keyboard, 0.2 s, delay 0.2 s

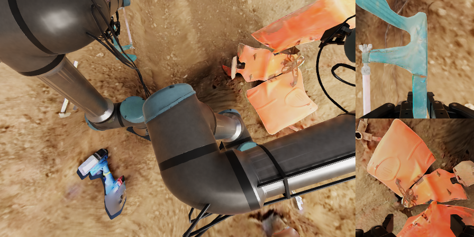R 495 377 355, 21 87 44, -91 0 42, 87. L -362 655 692, 8 100 -4, -97 7 -25, 24. Camera 995, -1 95 32, 100 1 0

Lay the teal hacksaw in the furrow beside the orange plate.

L> d45 f34 w1 e1 x24
